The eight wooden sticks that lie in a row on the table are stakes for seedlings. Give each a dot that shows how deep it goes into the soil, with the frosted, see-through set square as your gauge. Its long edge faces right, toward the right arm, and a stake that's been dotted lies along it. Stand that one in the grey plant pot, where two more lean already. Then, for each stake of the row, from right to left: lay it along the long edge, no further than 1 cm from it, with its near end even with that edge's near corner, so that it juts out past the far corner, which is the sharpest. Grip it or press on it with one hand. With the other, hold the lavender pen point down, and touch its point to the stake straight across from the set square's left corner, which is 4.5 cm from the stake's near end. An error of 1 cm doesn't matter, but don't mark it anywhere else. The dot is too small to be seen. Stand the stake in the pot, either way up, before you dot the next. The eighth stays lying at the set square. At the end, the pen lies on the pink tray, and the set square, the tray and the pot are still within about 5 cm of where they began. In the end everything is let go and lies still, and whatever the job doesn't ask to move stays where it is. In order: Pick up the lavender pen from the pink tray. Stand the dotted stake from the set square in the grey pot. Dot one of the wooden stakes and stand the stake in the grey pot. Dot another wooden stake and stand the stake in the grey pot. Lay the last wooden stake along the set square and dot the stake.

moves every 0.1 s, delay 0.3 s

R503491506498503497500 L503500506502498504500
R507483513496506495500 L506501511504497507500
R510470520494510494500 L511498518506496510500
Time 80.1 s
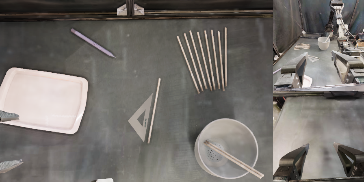C573 R466665231425564486488507599064 L454614268598510516516495401065

R511461528493513494500 L513496522507495512500
R509465526495511495500 L511495520506495510500
R510467528495512494500 L511496522506496512500
R512467529494514493500 L513497524507496514500
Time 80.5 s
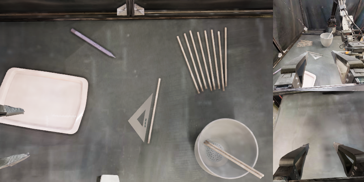C573 R470662234430570488496512599064 L456616271596520519519502402065

R508469525495512496500 L511496521505497511500
R508468527495513497500 L511497523506498512500
R511468530495515495500 L512498527506499514500
R506471525496512497500 L510498522503498511500
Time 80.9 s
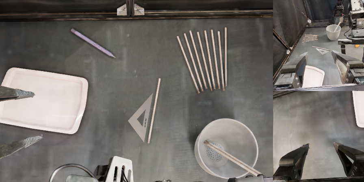C573 R476656243437578493512518598064 L460617279590535526522513403065

R507472528497514497500 L510499523501498511500
R511473530496516496500 L512500526503500514500
R507475524498512498500 L509498522502500510500
R509475528498514498500 L509499525501501511500
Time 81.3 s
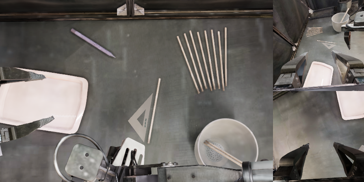C573 R481650251444583498529521593064 L463620286582549529519524405065

R512476531497517496500 L511502527502503515500
R507477524498513498500 L509499521501501510500
R509478528499514498500 L508500523500502511500
R513478531499517497500 L510503528500505514500
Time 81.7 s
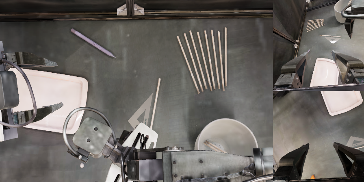C573 R486647259451587504546522586064 L466624294573563528511530405065

R516478535499521496500 L511508535499507517500
R518478539499522496500 L511509536497508516500
R519479538500522496500 L510510535496510515500
R519480537500522496500 L509510534495512514500
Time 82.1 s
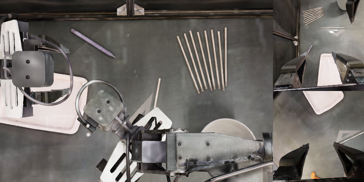C573 R492643268460591510563520575064 L468628303560576524499531405065

R519481535501522497500 L508511533493513512500
R520483535501523497500 L507511533492513511500
R520484535502523498500 L505510532491514508500
R520486534503522497500 L504510531490515507500
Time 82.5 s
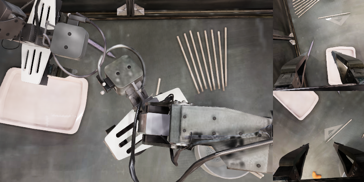C573 R499641278470594517580515558064 L471635313546588513481524405065

R520489532503522497500 L502509529489516504500
R521491532504523497500 L500508528489516502500
R513492522503515499500 L501498518493510500500
R512495520503513499500 L501490509497503498500
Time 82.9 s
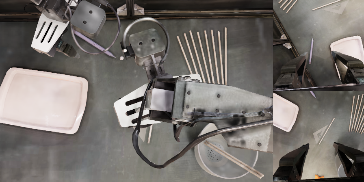C573 R508639289484596525595508531064 L472645326532594491457506410065

R512497519503514499500 L504484502501501497500
R513499519503514499500 L505484500502500496500
R509499516503510499500 L505485500502500497500
R509502513502508498500 L504485500501500497500
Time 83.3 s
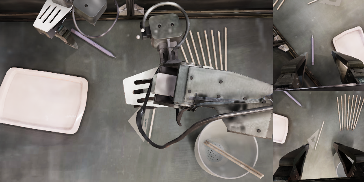C573 R513639295492595528599505514064 L470650332527594479448496415065

R509503511502508498500 L503485500501500497500
R509504511502508498500 L502487500
R509505511502507498500 L502490500
R510506511502507497500 L501494501
